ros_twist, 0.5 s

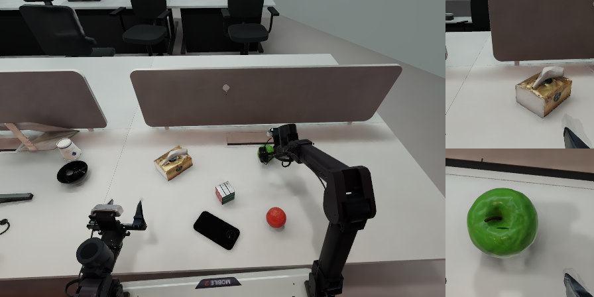R 489 -257 104, 60 5 -80, 9 -100 1, 88. L 248 285 173, 100 -8 -4, -8 -100 -2, 88. Camera -111 -1 820, 67 -4 -74, -6 -100 1

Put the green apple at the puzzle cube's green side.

right_twist: {linear: {x: 0.027, y: 0.004, z: -0.012}, angular: {x: 0.00, y: 0.10, z: 0.00}}
right_gripper: {position: 0.088}
left_twist: {linear: {x: 0.000, y: 0.000, z: 0.000}, angular: {x: 0.00, y: 0.00, z: 0.00}}
left_gripper: {position: 0.088}
